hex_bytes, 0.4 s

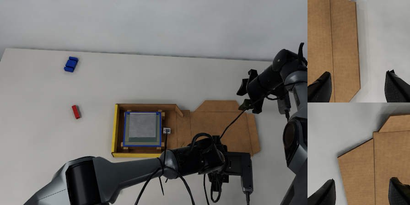R 293 760 396, -24 97 3, -7 1 -100, 49. L 196 750 180, 38 91 13, -6 17 -98, 50. Camera 821, 0 89 46, 100 0 0

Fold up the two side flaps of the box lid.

8387B394177B7FB7D58057BB7BE8F98137EE7CD7E7
